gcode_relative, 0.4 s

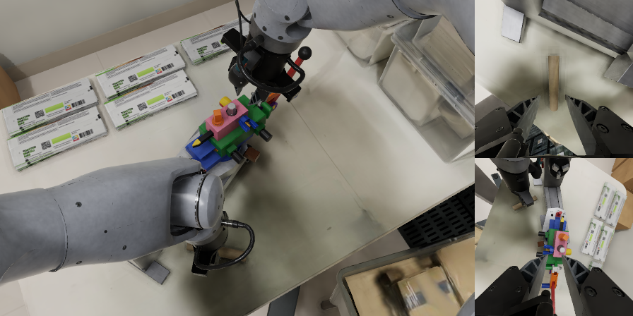R 468 -177 251, 14 23 -96, 92 33 21, 23. L 306 -44 46, -11 -12 -99, 78 -63 -1, 43. Camera 117 23 809, 41 -21 -89, -47 -89 0

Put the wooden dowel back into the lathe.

T1 G91 G1 X0.0 Y0.0 Z0.0 A0.0 B0.0 C0.0 S24.6
T2 G91 G1 X-1.0 Y-1.6 Z-16.9 A-0.1 B-0.1 C0.0 S44.2
